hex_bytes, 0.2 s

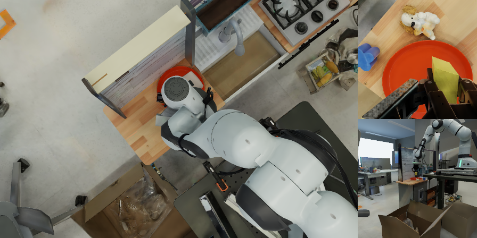R -11 1307 166, -1 100 3, -100 -1 10, 27. Camera 1400, 0 100 8, 100 0 0

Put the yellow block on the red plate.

72A7A1889800800800FFC
